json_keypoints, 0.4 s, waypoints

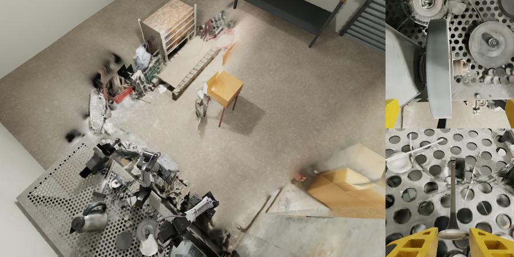R 311 -203 37, 67 -32 -67, -36 -93 9, 26. L 273 170 312, 47 -2 -88, -3 -100 0, 94. Camera 78 199 1639, -31 -25 -92, -63 78 0
{"right": {"points": [230.6, -163.9, 117.8, 319.2, -181.3, 35.4, 302.5, -224.0, 39.3]}, "left": {"points": [216.3, 172.1, 418.3, 270.6, 113.2, 312.4, 274.6, 227.1, 312.4]}}

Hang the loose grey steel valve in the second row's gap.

{"right": {"points": [263.5, -164.2, 209.7, 311.5, -158.3, 98.4, 303.2, -192.8, 98.7]}, "left": {"points": [216.2, 172.1, 418.5, 270.6, 113.2, 312.6, 274.5, 227.1, 312.5]}}
